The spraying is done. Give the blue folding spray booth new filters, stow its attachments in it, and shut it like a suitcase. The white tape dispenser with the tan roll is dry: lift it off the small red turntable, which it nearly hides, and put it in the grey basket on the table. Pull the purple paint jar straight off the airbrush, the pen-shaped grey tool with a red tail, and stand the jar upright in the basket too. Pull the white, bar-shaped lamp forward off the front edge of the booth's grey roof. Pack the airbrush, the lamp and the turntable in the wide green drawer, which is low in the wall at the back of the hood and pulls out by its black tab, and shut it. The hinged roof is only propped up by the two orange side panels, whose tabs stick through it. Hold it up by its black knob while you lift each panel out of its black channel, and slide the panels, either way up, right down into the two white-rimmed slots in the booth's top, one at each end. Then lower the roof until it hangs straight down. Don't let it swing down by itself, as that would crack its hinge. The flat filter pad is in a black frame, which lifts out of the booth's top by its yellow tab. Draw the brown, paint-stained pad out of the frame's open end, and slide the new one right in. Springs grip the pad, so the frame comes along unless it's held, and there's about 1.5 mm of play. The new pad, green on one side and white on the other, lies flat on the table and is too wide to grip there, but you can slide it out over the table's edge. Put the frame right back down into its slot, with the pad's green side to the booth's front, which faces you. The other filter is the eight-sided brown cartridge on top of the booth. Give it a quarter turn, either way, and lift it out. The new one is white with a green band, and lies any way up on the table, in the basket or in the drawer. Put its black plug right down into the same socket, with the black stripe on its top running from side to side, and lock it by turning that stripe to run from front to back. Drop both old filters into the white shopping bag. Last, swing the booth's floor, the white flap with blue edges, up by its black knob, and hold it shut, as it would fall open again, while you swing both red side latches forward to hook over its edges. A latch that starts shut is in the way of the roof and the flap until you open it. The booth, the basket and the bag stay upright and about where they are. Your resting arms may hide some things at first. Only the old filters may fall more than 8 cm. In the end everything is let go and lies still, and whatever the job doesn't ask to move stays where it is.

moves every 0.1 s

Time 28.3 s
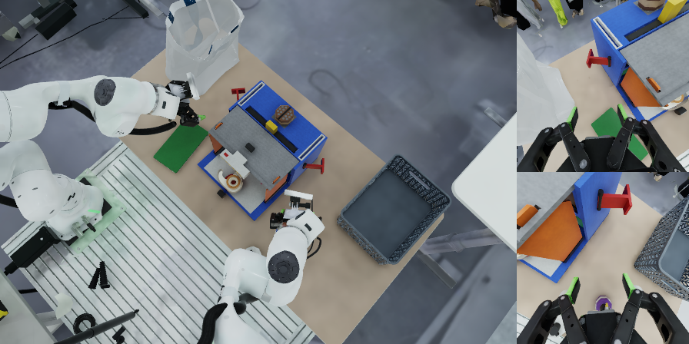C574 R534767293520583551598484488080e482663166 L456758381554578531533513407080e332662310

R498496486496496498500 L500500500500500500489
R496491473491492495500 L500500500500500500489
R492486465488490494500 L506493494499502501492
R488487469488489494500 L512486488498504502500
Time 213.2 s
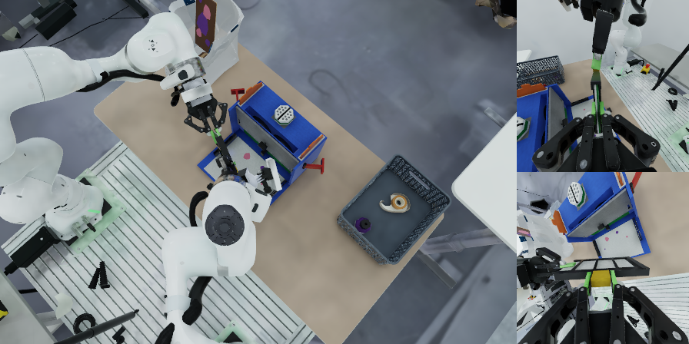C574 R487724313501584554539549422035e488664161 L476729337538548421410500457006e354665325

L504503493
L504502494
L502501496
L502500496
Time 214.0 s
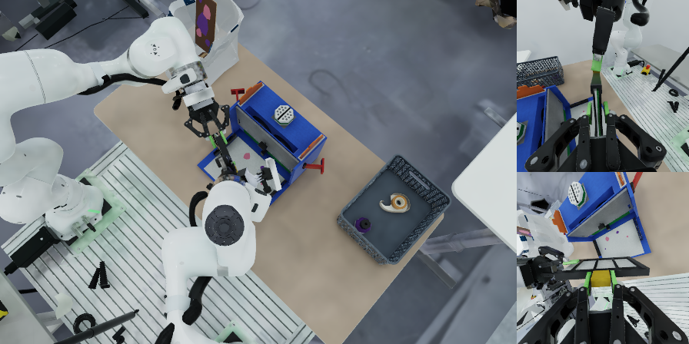C574 R486724313501584554539550423035e488664161 L477730334538547420410500457026e354665325

L501501501500500500505
hold
hold
hold
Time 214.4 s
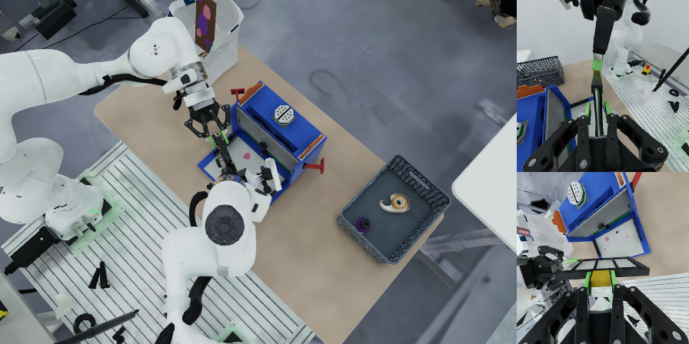C574 R487724313501584554539549422035e488664161 L477730335538547420410500457029e355665325

hold
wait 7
L494492512
L488485524
L486485525
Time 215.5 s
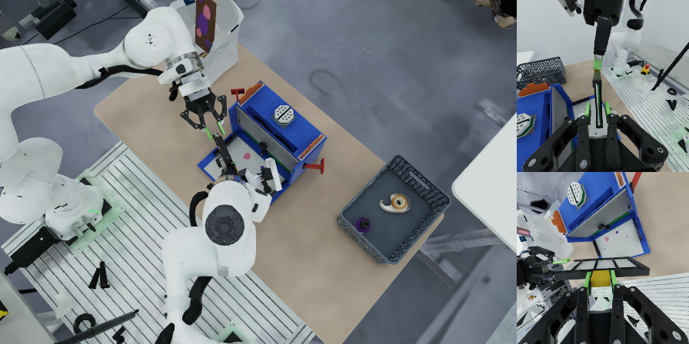C574 R487724313501584554539549422035e488664161 L474726341539546420410501456029e354665325

L488488522
L491488523501500501500
L487484530502500501500
L490488519
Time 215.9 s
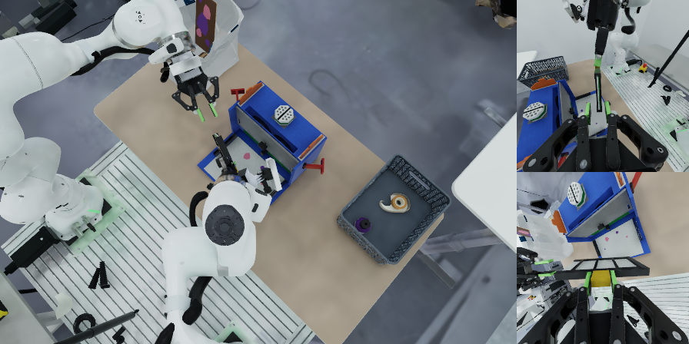C574 R487724313501584554539549422035e488663161 L469720352539547421410501456029e355665327

R503496507498498498490 L494491519504498503525
R505492513495496497490 L496491525507497504525
R506489519494496497490 L493485534508496503523
R503492514496497498490 L494490521505498503514
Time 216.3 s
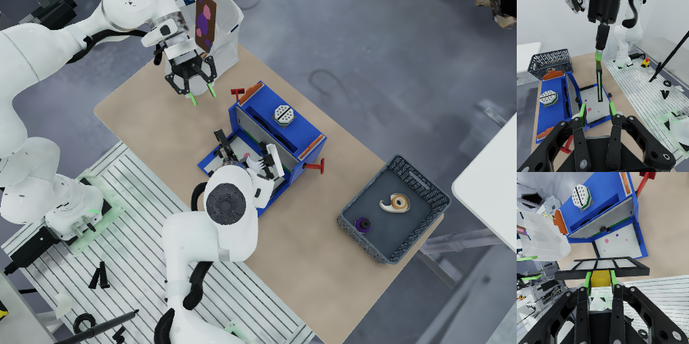C574 R488721318502587549545543422035e488663168 L467715362540555427412502453051e355666328

R504492514496496497490 L497494520506497503506
R506489517493494495490 L498492527510496504500
R507485524492494495490 L495486535512494505500
R505490517495497497490 L496491519506497504500
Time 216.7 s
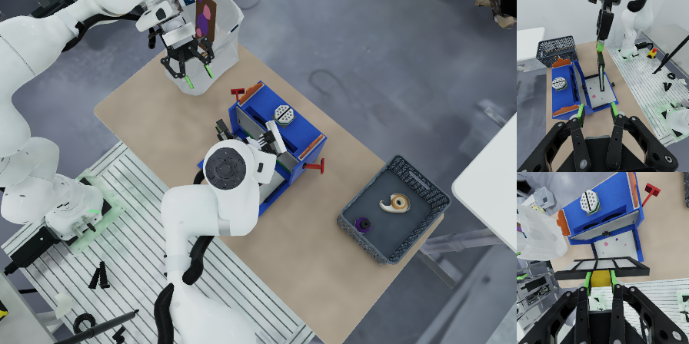C574 R491717325504591542553533422035e488663179 L465711373541566437415503448054e356666328

R505491514495497497490 L499494518506497503500
R507489516493495496490 L498494528509495504500
R508485526492494495490 L495486536512494504500
R506492518495496497490 L496491519506497503500
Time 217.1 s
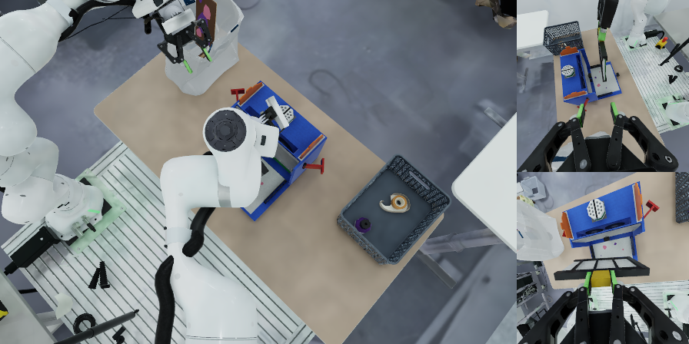C574 R493713333507594534560523424035e488665192 L464707384541575448418506443054e359667329

R508493515496497498490 L498496520506497503500
R512492517495495497490 L499495529509496504500
R516491526493495496490 L496490537511495505500
R509496519495497497490 L497494521506497503500
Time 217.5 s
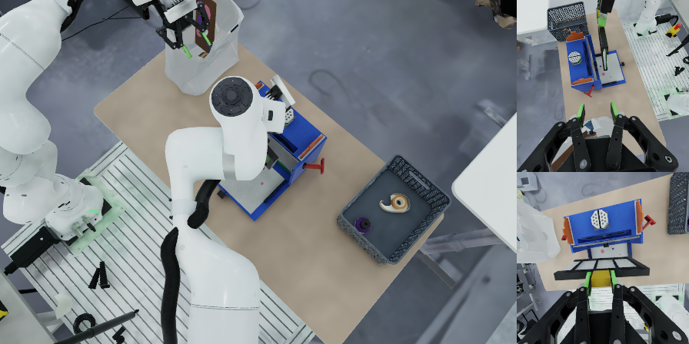C574 R498711340510596527566514426035e488669205 L463705395539583460420509440054e364669330

R510495516497498497490 L498498522507497503500
R516495517497497497490 L497498530509495503500
R521498525495496497490 L497496538511494504500
R514500520496497498490 L499498524506497503500
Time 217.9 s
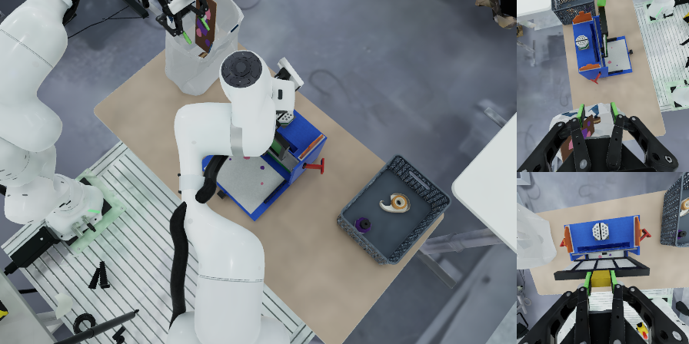C574 R505710347513596523569508428035e489675217 L462704406538588471424512437054e368670331

R511497515497498499490 L499500525507497503500
R513496514497497498490 L499501531508496503500
R519500520496497498490 L498501538510495503500
R512502517498498498490 L498501525506497502500
